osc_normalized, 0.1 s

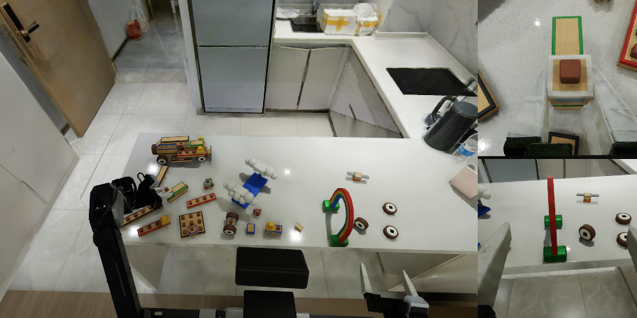R 137 -344 236, 100 -8 -2, -8 -100 -2, 99. L 472 370 68, 62 -61 -49, -70 -72 0, 31. Camera -76 50 957, 64 2 -77, 4 -100 1

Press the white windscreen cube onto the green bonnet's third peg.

[0.000, 0.000, 0.000, 0.000, 0.000, 0.000, -1.00, 0.005, -0.009, -0.003, 0.009, 0.000, -0.014, 1.00]
